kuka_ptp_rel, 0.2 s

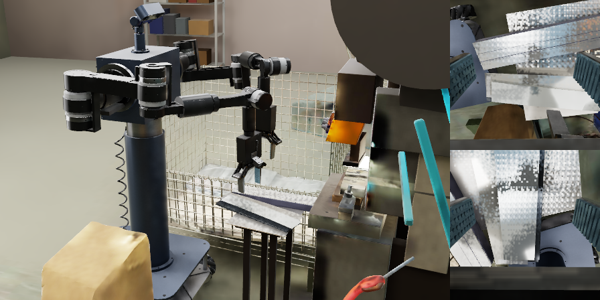R joints -3 92 -51 88 85 74, 444 -46 113, 1 5 -100, -36 -93 -5, 84. L joints -7 80 -62 84 -94 52, 439 114 177, -1 -1 -100, 97 -24 -1, 84. Camera 942 -1680 880, -32 88 -34, 94 34 0

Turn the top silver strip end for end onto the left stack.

R: PTP_REL {A1 -0.32, A2 2.97, A3 3.61, A4 -0.24, A5 -0.21, A6 -0.61}
L: PTP_REL {A1 1.15, A2 1.89, A3 1.77, A4 1.27, A5 0.98, A6 -1.73}
